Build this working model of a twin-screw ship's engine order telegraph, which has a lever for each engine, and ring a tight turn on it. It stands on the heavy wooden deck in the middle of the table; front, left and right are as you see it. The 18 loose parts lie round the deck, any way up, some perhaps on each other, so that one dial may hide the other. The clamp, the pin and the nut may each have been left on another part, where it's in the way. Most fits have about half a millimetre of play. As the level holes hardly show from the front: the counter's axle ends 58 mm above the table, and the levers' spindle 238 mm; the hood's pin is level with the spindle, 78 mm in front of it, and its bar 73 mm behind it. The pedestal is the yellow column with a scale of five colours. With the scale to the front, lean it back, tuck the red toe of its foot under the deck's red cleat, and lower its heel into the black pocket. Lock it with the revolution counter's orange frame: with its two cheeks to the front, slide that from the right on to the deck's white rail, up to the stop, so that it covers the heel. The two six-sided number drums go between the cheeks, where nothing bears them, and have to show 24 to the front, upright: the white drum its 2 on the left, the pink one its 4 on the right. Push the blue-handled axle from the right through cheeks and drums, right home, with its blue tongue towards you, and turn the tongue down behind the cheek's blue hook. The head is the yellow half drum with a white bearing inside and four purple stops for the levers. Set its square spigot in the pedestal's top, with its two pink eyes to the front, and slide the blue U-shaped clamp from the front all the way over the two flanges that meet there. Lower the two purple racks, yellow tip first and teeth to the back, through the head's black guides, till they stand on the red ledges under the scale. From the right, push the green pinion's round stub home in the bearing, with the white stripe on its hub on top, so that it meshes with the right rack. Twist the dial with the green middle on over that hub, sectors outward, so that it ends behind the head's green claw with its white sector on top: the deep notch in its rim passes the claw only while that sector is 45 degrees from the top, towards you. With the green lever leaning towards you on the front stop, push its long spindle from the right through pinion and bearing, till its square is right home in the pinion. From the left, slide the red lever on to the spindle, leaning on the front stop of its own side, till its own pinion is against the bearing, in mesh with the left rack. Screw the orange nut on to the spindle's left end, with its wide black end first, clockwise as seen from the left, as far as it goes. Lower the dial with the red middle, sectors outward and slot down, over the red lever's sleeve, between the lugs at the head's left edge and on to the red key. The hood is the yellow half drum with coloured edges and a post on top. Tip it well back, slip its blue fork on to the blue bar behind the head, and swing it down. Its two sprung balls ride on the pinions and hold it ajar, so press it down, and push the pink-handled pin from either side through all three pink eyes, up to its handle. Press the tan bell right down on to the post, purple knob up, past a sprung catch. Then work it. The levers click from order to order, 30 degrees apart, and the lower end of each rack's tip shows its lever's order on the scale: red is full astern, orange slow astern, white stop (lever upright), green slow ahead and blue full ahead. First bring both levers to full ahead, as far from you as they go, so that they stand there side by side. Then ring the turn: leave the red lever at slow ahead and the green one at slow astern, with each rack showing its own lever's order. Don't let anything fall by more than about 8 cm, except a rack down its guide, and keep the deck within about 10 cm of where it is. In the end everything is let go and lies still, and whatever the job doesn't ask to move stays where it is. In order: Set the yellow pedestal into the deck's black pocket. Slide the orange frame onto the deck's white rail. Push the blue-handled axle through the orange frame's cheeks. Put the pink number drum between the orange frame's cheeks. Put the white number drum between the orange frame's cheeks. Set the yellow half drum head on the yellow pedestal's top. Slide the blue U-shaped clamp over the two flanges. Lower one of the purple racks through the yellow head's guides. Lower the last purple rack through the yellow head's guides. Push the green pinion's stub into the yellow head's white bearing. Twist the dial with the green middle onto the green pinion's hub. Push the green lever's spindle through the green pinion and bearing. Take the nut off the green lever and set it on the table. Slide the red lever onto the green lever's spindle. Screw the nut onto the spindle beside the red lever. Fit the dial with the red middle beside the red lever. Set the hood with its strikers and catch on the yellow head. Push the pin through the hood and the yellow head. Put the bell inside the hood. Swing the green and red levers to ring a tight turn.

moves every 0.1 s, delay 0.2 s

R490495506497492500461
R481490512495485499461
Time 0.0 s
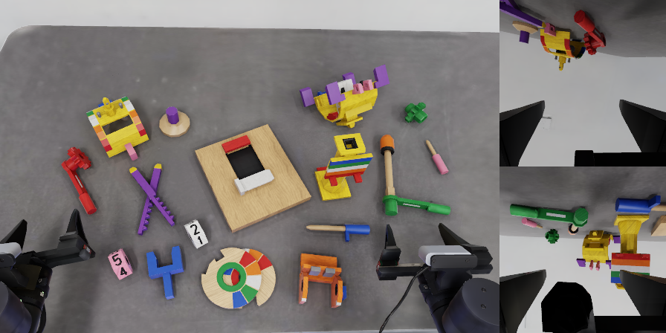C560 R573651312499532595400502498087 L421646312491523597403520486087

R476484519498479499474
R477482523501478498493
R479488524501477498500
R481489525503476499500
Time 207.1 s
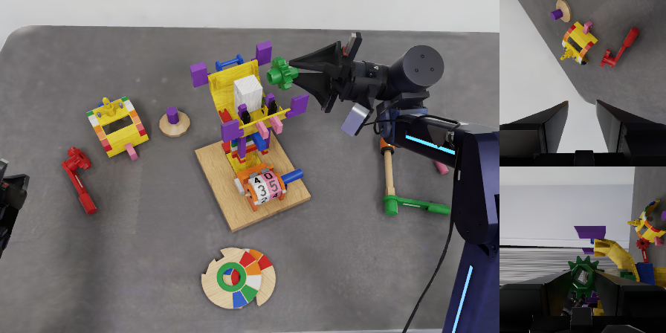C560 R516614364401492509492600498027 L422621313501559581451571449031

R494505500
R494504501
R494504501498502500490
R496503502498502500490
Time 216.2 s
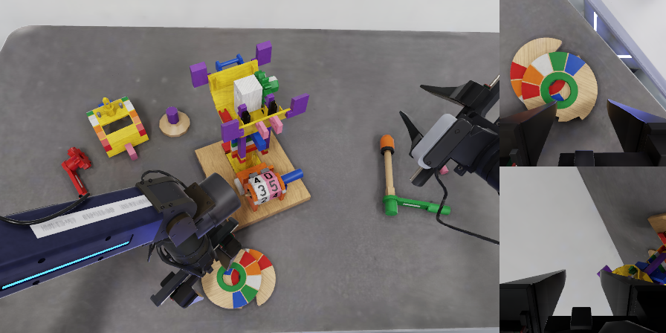C560 R560604339465533588451573453041 L488666291521596483434501425057

R518516474492511499500
R516514475493511499500
R516515475493511498500
R516517474493511498500
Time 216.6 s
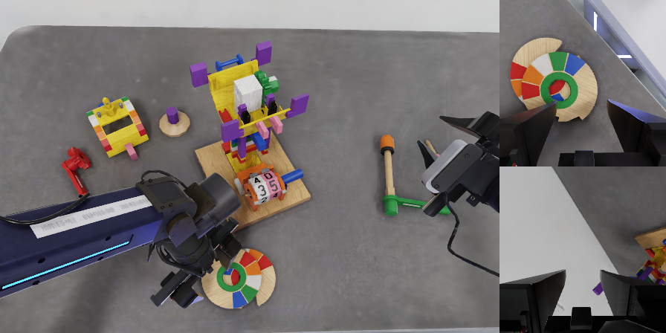C560 R566609329478542588446570453041 L488666291521596483434501425057

R515516474493510498500
R509509484496506499500
R507507487497505500500
R507507487498505500500
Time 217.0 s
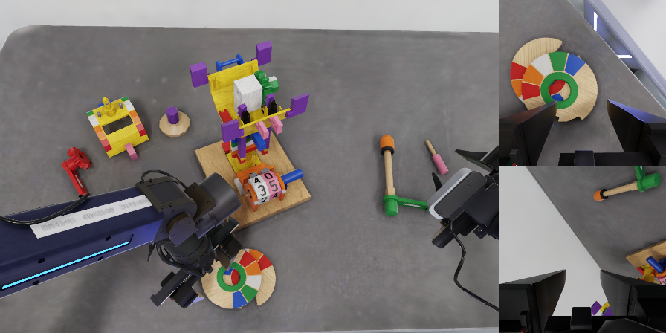C560 R572615320491551585443567453041 L488666291521596483434501425057

R507507487498505499500
R506506489498504499500
R505504492499503500500
R503503493499503500500
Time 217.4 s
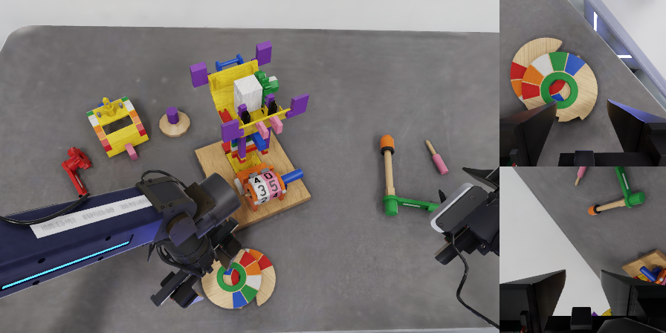C560 R574618315497555583441566453041 L488666291521596483434501425057

R503502494
R503501494500502500500
R503501495500502500500
R502501495
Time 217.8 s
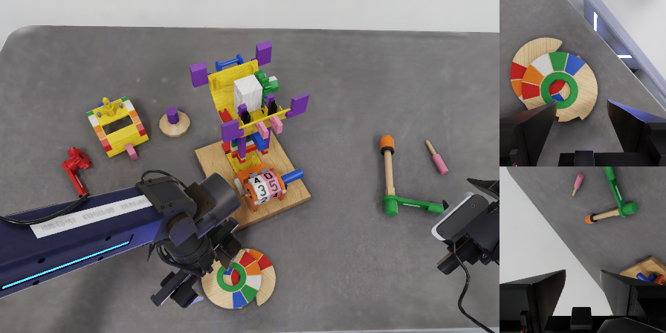C560 R576620312500558582440565454041 L488666291521596483434501425057

R501500498
hold
R500497501
R499497501
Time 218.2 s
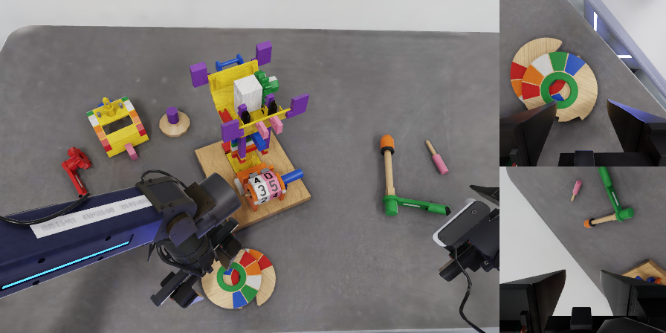C560 R577621310502559581440565454041 L488666291521596483434501425057

R499497501
R499497501
R499498501
hold
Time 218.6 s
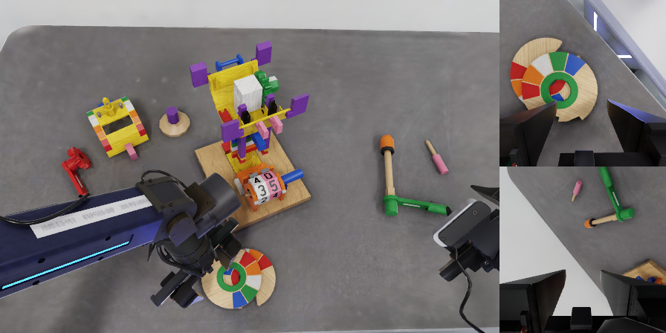C560 R577621310502558581440565454041 L488666291521596483434501425057

hold
hold
L502509499
L504517497
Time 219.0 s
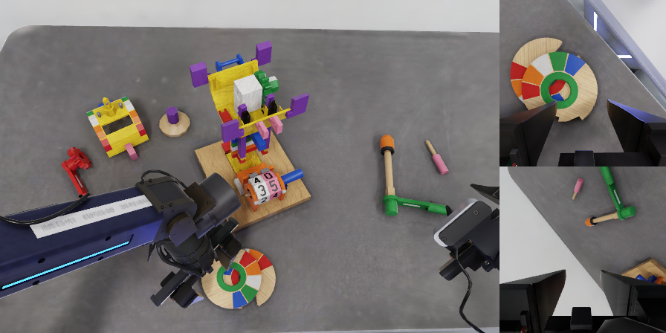C560 R577621310501557582440566455041 L488666291521596483434501425057

L505520497
L505517497
L504513498
L503512498
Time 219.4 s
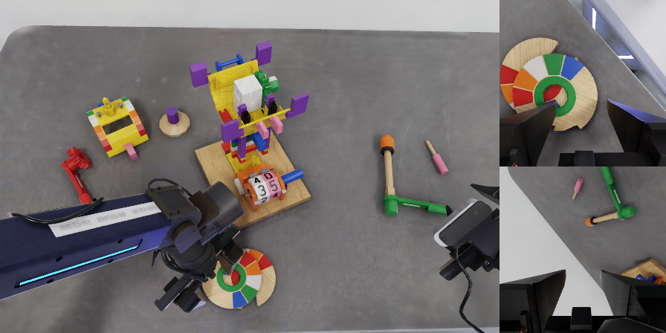C560 R577621310501557582440566455041 L489671290520596482434500425057

L502507499
L501503500
L500502500501500500460
L500502499501500500460
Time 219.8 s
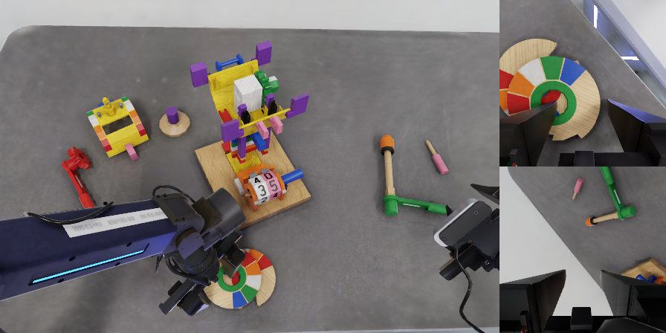C560 R577621310501557582440566455041 L489675289520596483434500425057

L499502499500500501460
L499502499500500501462
L498501499500500501462
L499501499500500501462
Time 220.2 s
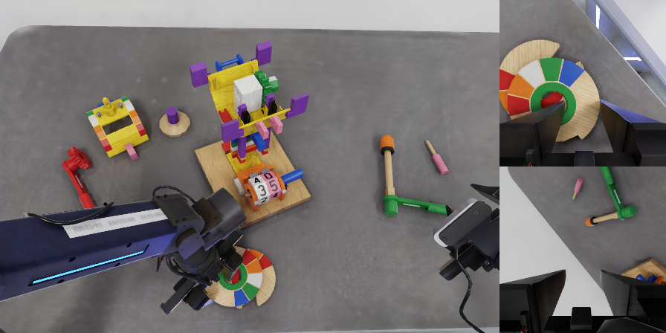C560 R577621310501557582440566455041 L490675289522596484434502425039

L499494499
L498487499
L498475499
L501465501
L502475501
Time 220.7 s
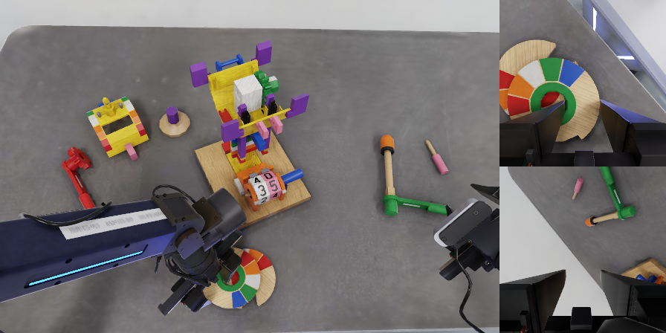C560 R577621310501557582440566455041 L489672289520597483434500424039

L500490500
L500498500
L502498501
L502498501
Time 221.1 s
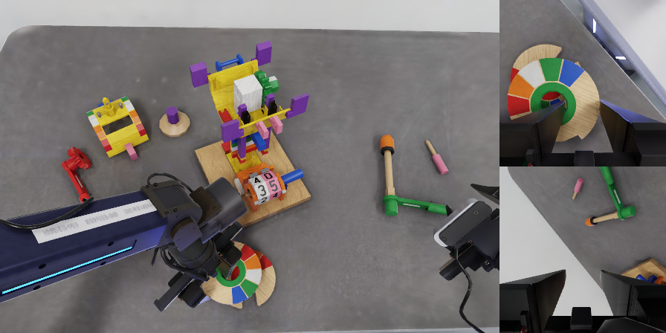C560 R577621310501557582440566455041 L489665289520597483434500424039

L502498501
L501498501
L501498501
L501498501
L501498501
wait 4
R488503501499493498480 L502503498497503494490
R476506502499485496480 L504505495494506489490
